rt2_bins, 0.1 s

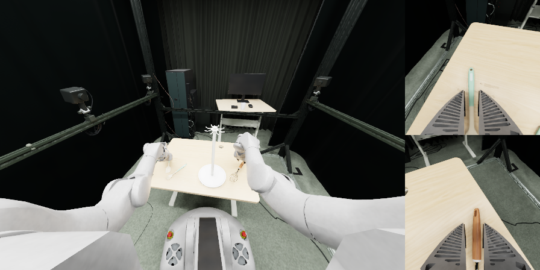R 540 -295 51, 41 -28 -87, -58 -82 -1, 38. L 583 314 33, 60 9 -79, 14 -99 0, 29. Base. Camera -120 24 732, 84 0 -54, 0 -100 -1

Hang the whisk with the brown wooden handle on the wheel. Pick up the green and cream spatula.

0 126 125 127 127 129 127 171 128 128 128 128 128 128 192 128 128 128
